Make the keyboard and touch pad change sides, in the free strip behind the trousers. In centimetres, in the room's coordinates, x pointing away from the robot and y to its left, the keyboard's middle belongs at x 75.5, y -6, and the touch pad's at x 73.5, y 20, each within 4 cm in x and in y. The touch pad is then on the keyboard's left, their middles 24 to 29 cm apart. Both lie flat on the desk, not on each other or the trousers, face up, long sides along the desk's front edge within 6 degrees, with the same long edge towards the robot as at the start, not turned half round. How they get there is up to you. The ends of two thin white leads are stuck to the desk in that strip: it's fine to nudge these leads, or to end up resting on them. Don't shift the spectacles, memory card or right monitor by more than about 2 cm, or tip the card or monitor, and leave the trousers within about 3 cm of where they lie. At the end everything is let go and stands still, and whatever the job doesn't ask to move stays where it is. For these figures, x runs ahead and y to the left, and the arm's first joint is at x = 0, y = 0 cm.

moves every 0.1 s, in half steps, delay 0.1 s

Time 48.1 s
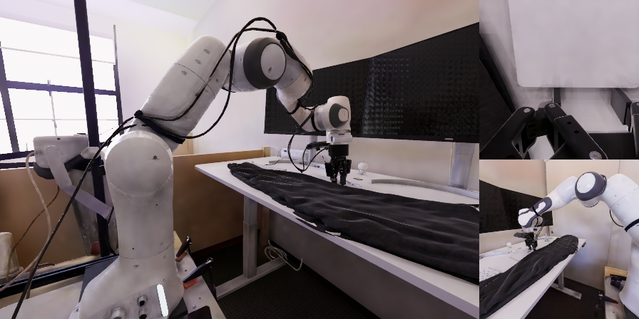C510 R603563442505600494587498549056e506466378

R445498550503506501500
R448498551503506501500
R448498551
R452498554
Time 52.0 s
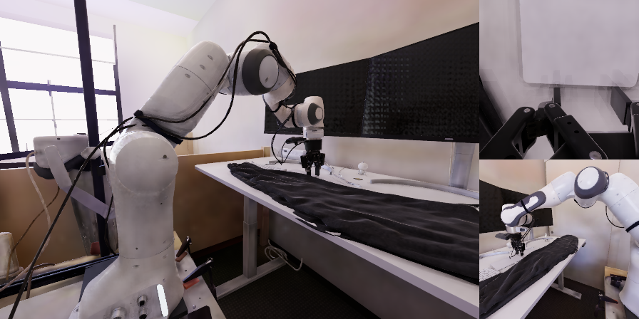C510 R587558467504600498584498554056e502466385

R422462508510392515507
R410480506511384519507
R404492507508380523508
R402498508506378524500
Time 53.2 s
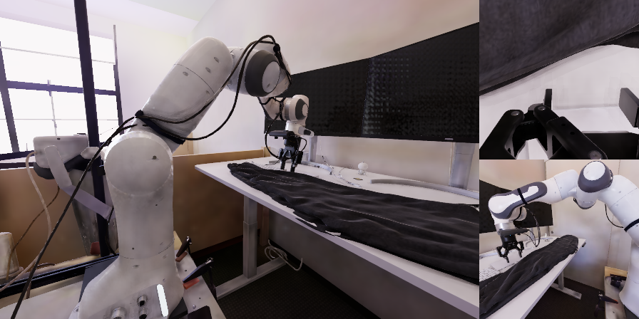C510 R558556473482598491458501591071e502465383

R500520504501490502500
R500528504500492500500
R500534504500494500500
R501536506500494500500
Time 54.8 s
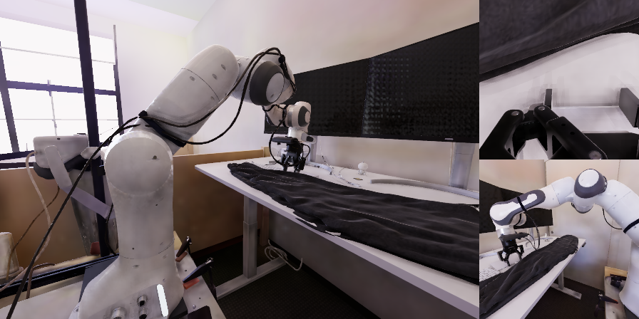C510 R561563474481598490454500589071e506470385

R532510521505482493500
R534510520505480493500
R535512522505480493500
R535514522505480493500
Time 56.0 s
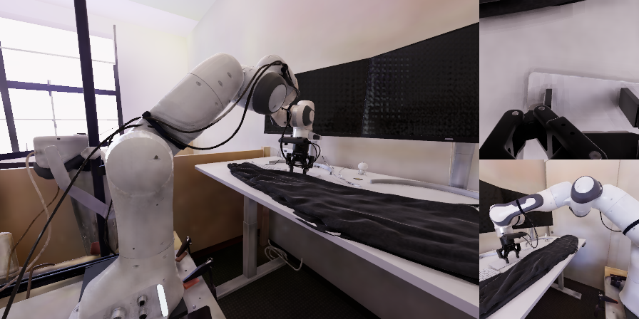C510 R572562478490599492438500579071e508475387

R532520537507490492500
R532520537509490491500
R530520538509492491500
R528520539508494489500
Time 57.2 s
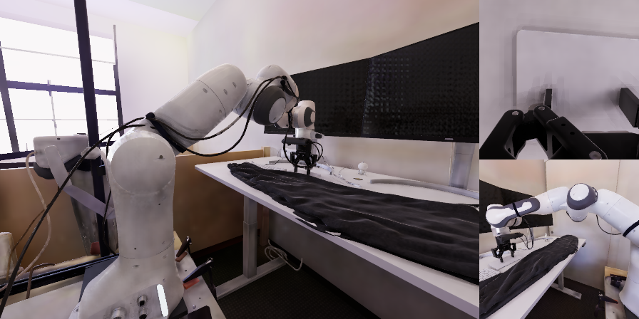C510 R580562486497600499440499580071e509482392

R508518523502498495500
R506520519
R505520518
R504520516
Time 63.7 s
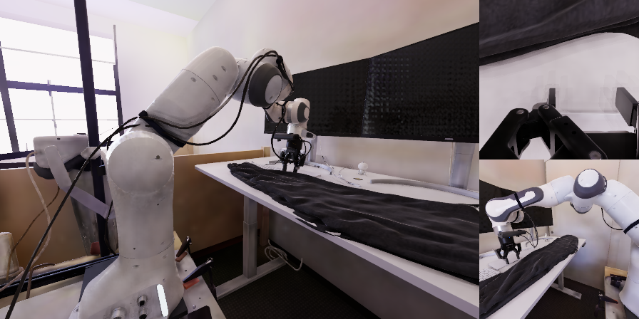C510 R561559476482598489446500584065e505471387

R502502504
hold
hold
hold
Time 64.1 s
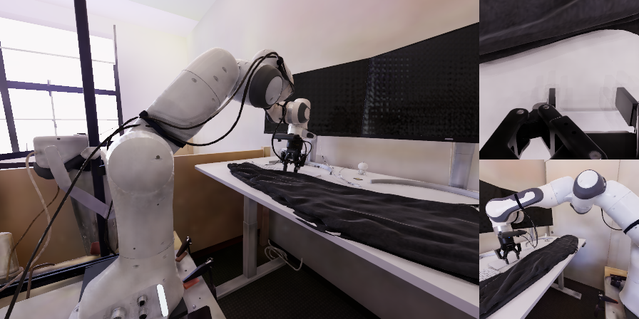C510 R562559476482598489447500585065e505471387

hold
hold
hold
hold
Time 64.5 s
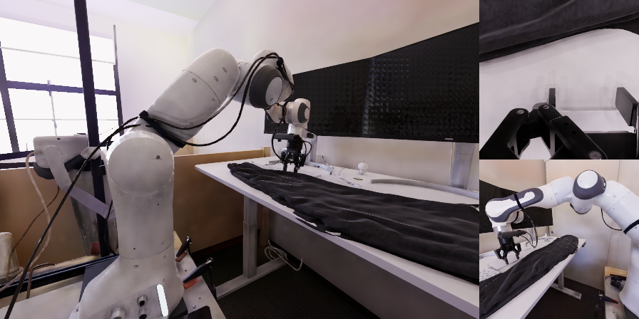C510 R562559477482598489447499585065e505472387

hold
R500500496
R500500496
R503506496
R503512496
R503518496
R503522496
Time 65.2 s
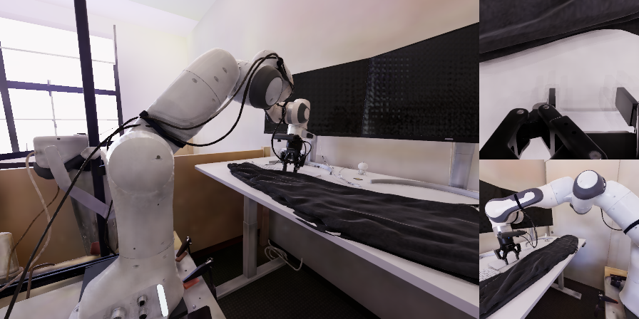C510 R561559477482598489447499585065e505472387

R504522498
R504520498
R506516499
R507512501
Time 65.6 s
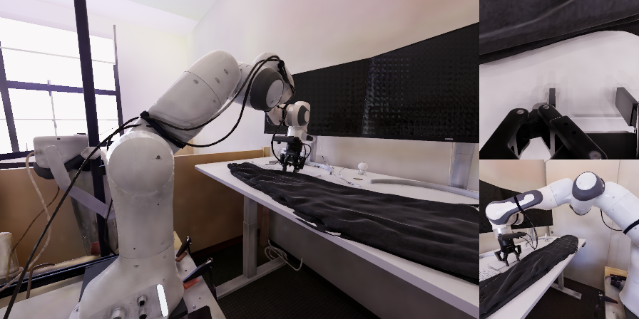C510 R561562477481597489447499585065e506473388

R509510500
R509508500
R513506502
R514506504
R520506507
R526506511
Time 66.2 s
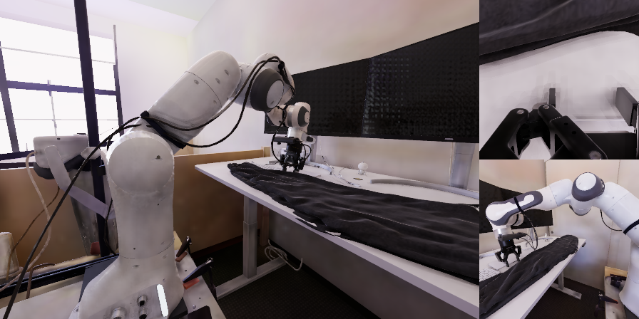C510 R561563477480597488447499585065e506473388

R529506512501498493500
R531506511502496492500
R529506512502494492500
R531504511502492492500
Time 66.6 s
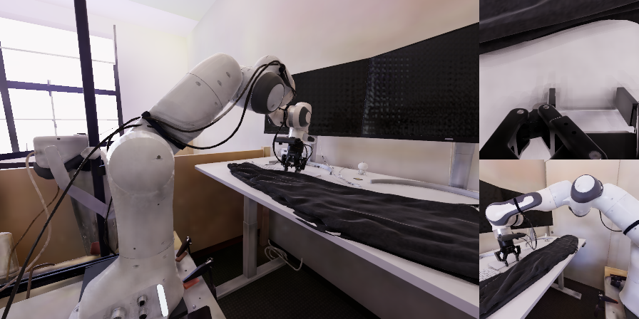C510 R563563478482598489447499585065e507475389

R532504512504492491500
R534506513504490491500
R534506513505490488500
R535506515505492488500
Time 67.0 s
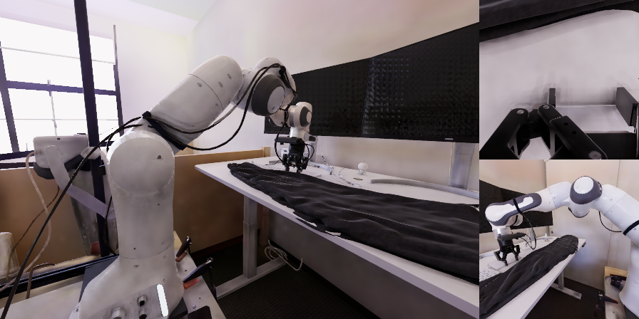C510 R566563479484598490445499583065e507476389

R534508516505492488500
R535508518506492490500
R536508517506492490500
R536508517506492490500
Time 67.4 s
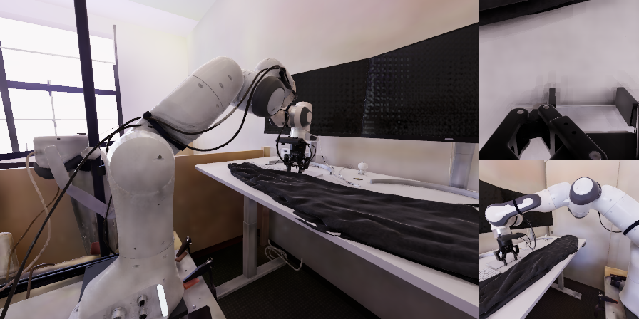C510 R569563480487599491443499582065e507477390

R536508517506492490500
R536508519505494488500
R536508519505494488500
R534506520505494488500
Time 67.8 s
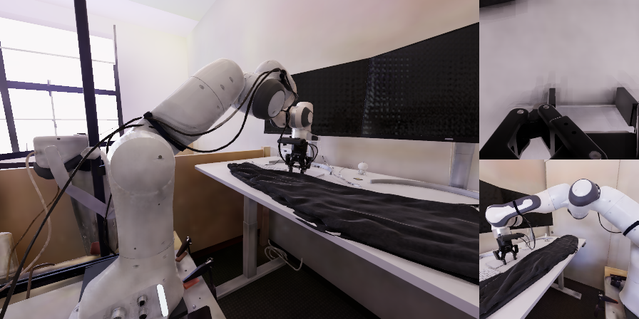C510 R572563482489599493441499581065e508478390

R534506520506494490500
R536506519506496490500
R537506521506496490500
R537506521507498487500
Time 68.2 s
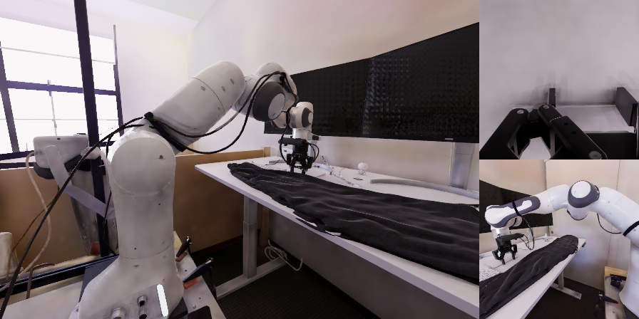C510 R574563484492600495441499580065e508480391

R535508522507498487500
R532508521507500487500
R532506521505500488500
R532506521505502488500
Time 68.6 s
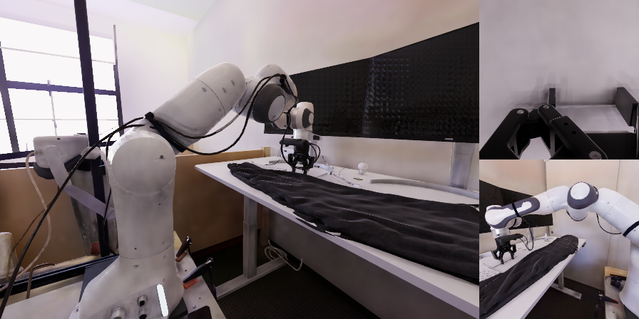C510 R577563486495600498441499580065e509481392

R529506520503502489500
R526504518504502491500
R521504514502502492500
R519504510502502492500
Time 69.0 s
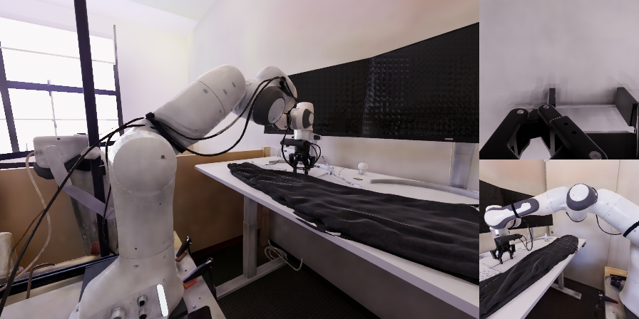C510 R579563488497600499441499581065e509482393

R518504508501502493500
R515504508501502493500
R515504508501502493500
R513504507
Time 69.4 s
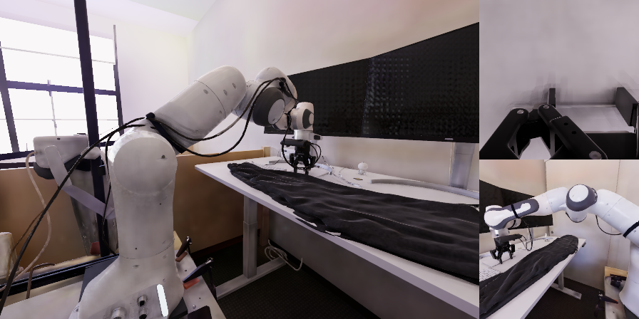C510 R580563488498600499441499581065e509483393

R509502504
R505502502
hold
hold
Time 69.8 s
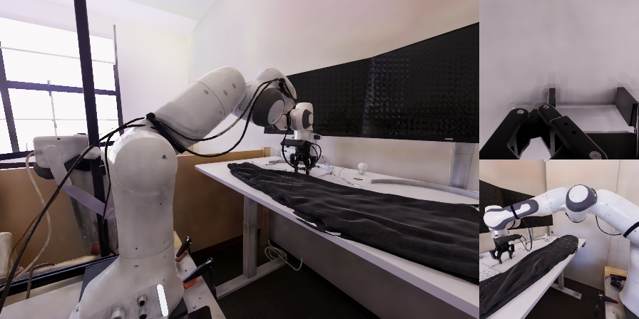C510 R581563489500600499441500581065e508483394

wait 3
R500492500
R500480500
R495450503502496499500
R489422508502492499500
R459410529505474493500
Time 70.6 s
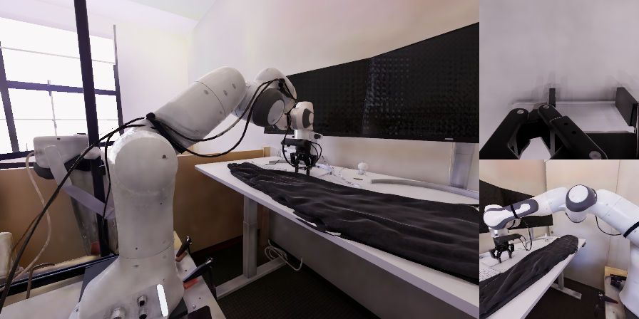C510 R582562490501600501442500581065e508483394

R427406546509458488500
R397424563514442483500
R382448569517434482500
R375472563519428481500
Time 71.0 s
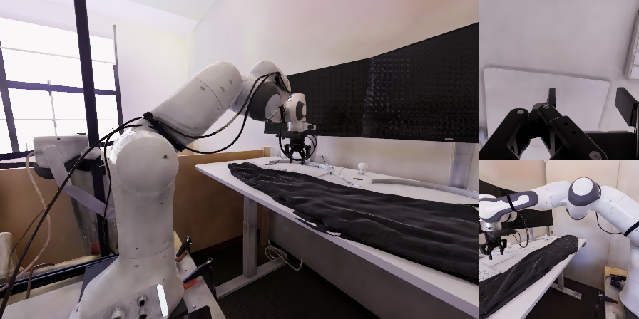C510 R575550501507599510428498570065e505478394

R374486557519426481500
R377492551523426483500
R381492549524426485500
R382490551525426487500
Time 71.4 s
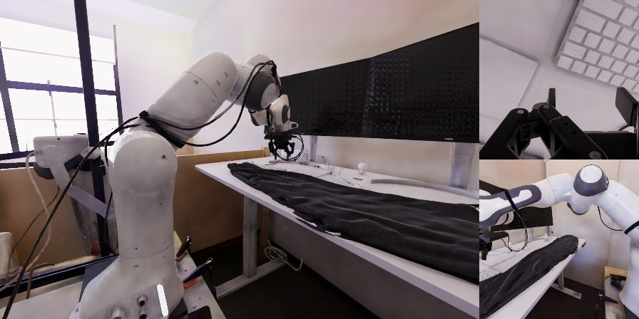C510 R559549517510596527409498541065e502472392

R383488552526428488500
R383486557529428491495
R384486563531426494500
R386490571531426499500
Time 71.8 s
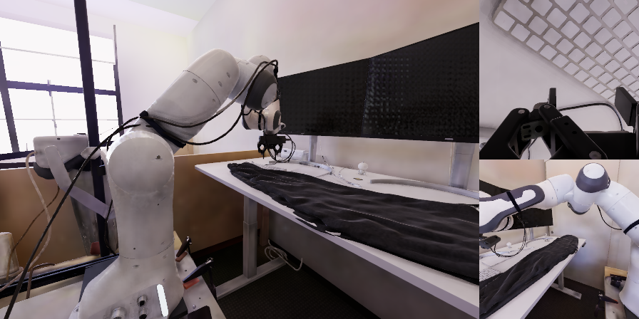C510 R543548528503590543400500507061e502471390

R387492577534426504500
R388492586534426509500
R391488593537428514500
R394484599537428518500
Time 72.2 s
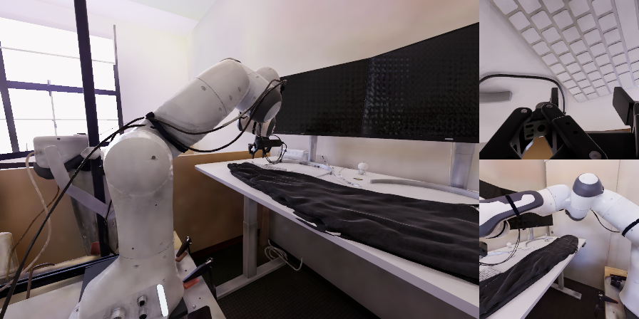C510 R527549540486584553404502472060e507478392

R396484598535430522500
R409492588529436520500
R419498581525444521500
R441502559518460517500
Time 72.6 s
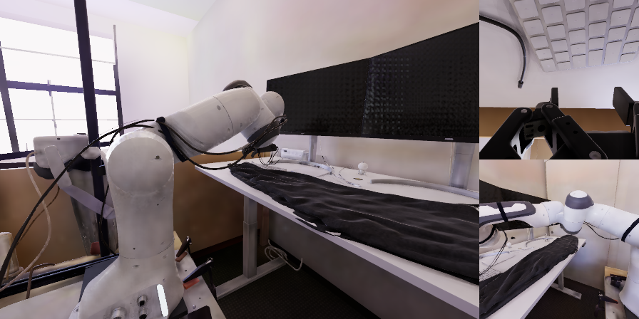C510 R513551552463574556417502444060e509494399

R461500542514472513500
R477486524512482509500
R485470510508488507500
R489458504507490505500
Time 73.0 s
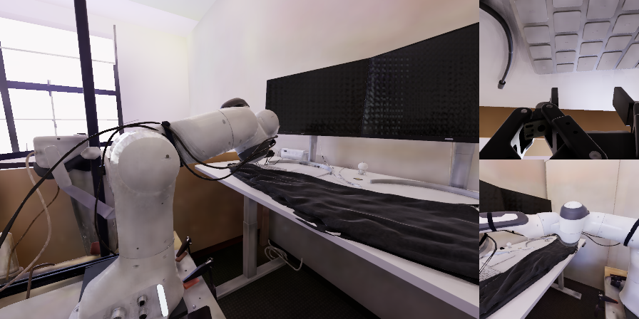C510 R508557558454570555424501435060e505505407

R487452500507490505500
R484452500506490503500
R481456499505490504500
R485466497504492503500
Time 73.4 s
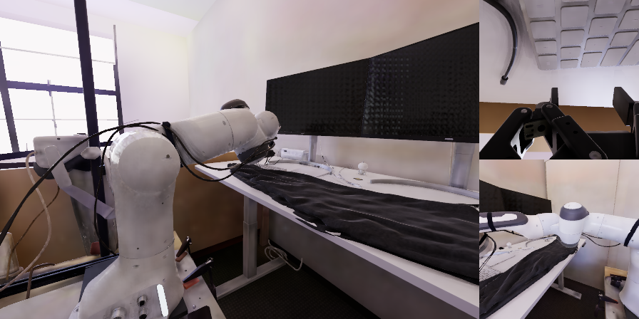C510 R508555559452568556425501434060e505506407

R491478496503494501500
R495488496
R498494496
R500498496
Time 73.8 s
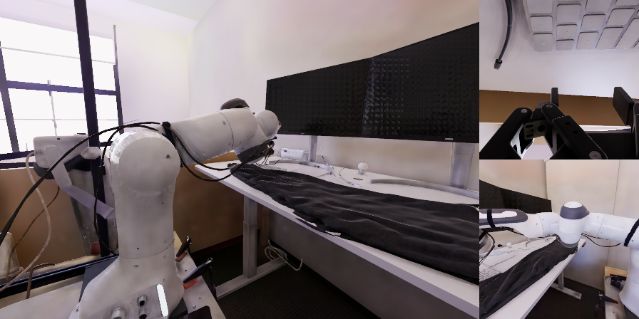C510 R506552559450566555427501432060e504505407

R503500496
hold
R503502496
R503504496
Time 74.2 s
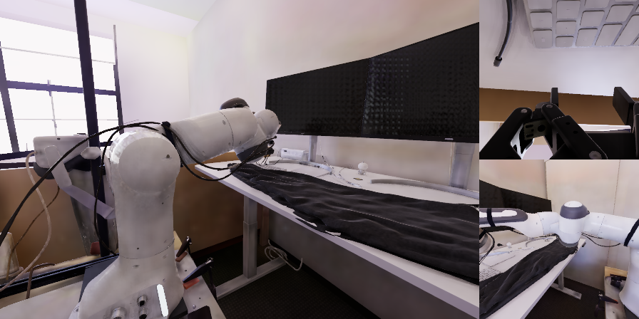C510 R506551559450566555427502432060e504505407

R501504497
R501504497
R501504497
hold
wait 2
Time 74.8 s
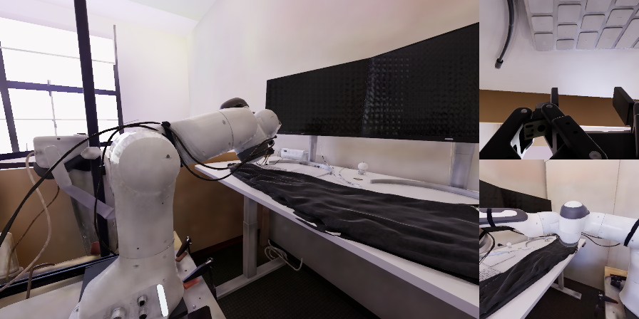C510 R507551559450567555427502432060e504505407

hold
hold
hold
hold
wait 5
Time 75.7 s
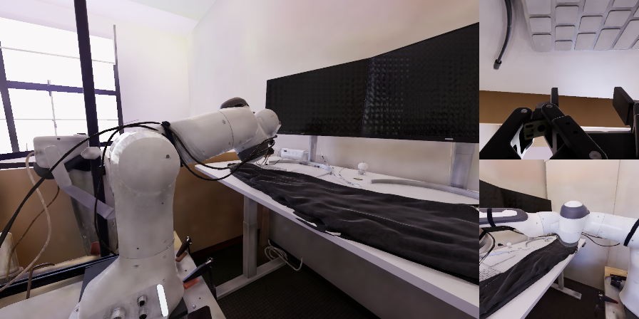C510 R506552558450567555427501432060e505505407

R499510503
R499520503
R500536504
R500548504
R502546508
R500542512
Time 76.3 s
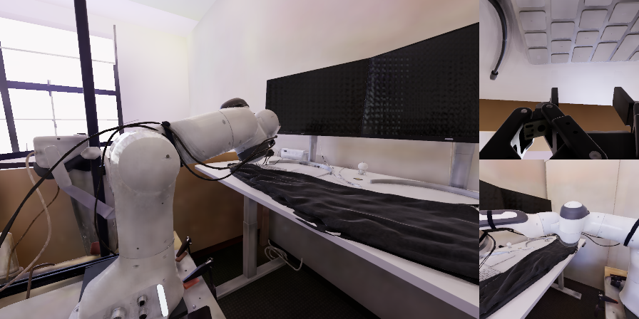C510 R506555557450569553427501431060e505505407

R500534512
R500528513
R500522513
R500520513507500501500
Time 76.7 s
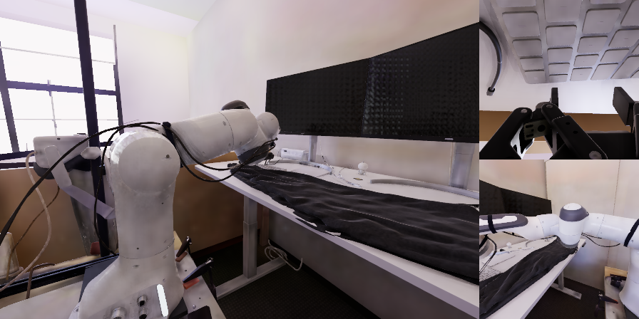C510 R506560557450569553427499432060e505507407

R500514513507500501500
R500510513506498499500
R503512510506498499500
R506512506
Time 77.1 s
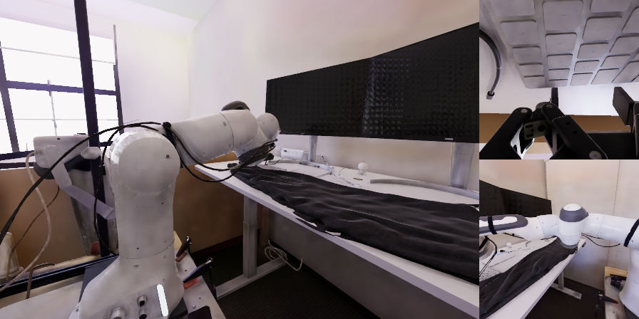C510 R506560557450568553427499432060e505507407

R514516497504500498500
R523518488503500496500
R532516480499500494500
R539514472496502489500
R543514465492502486500
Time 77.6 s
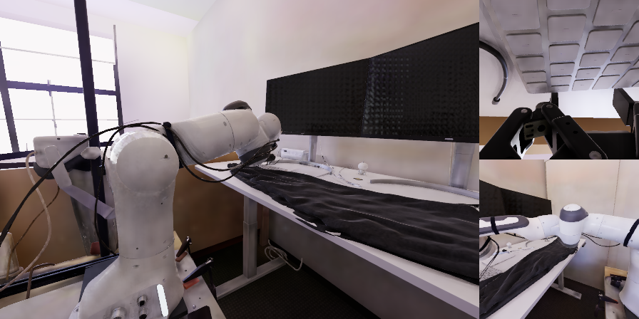C510 R509561555451569553426499433060e507507406

R546514459489504483500
R547512456488504482500
R546512455486504483500
R543512454486504483500
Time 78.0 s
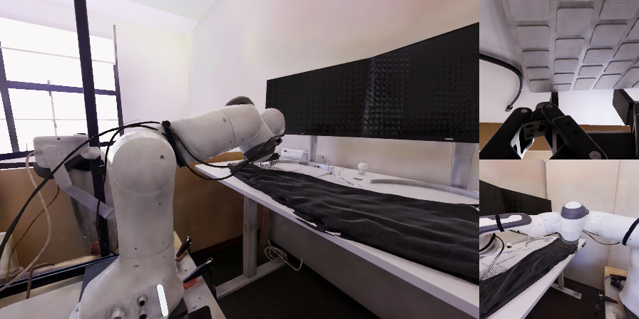C510 R515561550455573552425500434060e509504402

R542512452483504482500
R539512451483504482500
R539510451482502483500
R539510449482502483500
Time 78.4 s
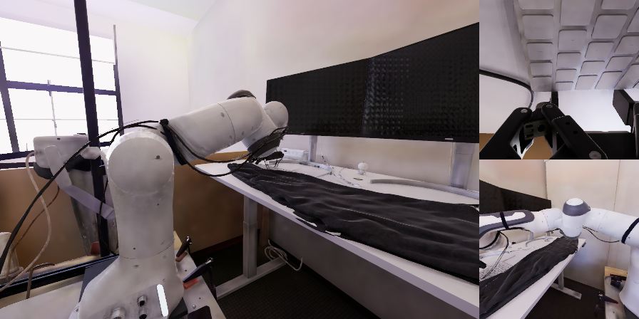C510 R522562545461578549423501437060e511499399

R540510448482502483500
R538508448482500483500
R537508446482500483500
R535508447482500483500
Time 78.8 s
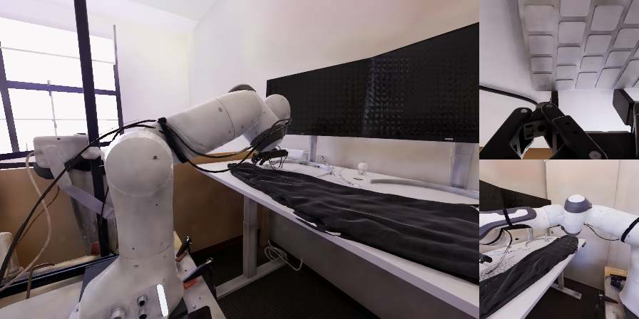C510 R528562538466583544421500438060e512495396

R536506449482500483500
R535506447482498483500
R534506450482498483500
R534504450483498482500
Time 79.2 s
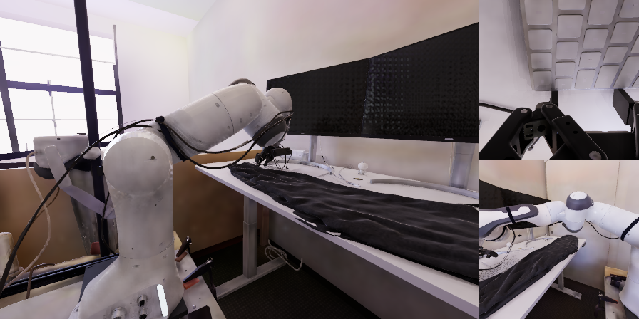C510 R534562531471588538420500440060e513491393

R532504451483498482500
R530504450483498482500
R528504451482498484500
R526504452482498484500
